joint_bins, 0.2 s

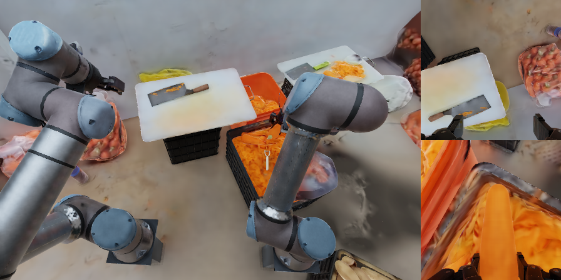R joints 73 -55 110 -148 -85 -159, 597 -328 301, 6 8 -100, -61 -78 -10, 48. L joints 72 -125 113 -103 -81 -14, 381 365 778, 47 1 -89, 1 100 2, 88. Camera -134 13 1310, 54 2 -84, 4 -100 1

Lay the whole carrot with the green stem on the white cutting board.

128 127 128 129 128 128 24 128 128 128 128 128 128 255
